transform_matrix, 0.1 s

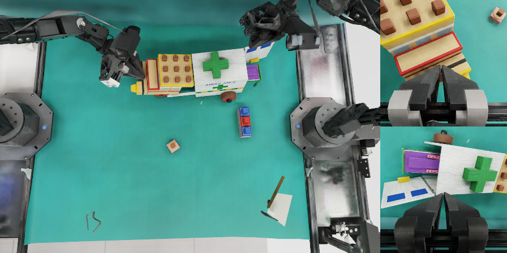R 193 -212 204, -21 27 -94, -23 92 32, 0. L 136 97 114, -28 -60 -75, -94 34 8, 0. Camera -145 -12 826, 18 -5 -98, 0 -100 5
right matrix: -0.950 -0.235 -0.207 0.193 -0.287 0.919 0.272 -0.212 0.127 0.318 -0.940 0.204; gripper: 0.000
left matrix: -0.206 -0.939 -0.276 0.136 -0.729 0.335 -0.597 0.097 0.653 0.078 -0.753 0.114; gripper: 0.000

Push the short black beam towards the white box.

right matrix: -0.950 -0.235 -0.208 0.192 -0.287 0.919 0.271 -0.212 0.127 0.317 -0.940 0.204
left matrix: -0.202 -0.941 -0.270 0.142 -0.731 0.329 -0.598 0.075 0.652 0.076 -0.755 0.114
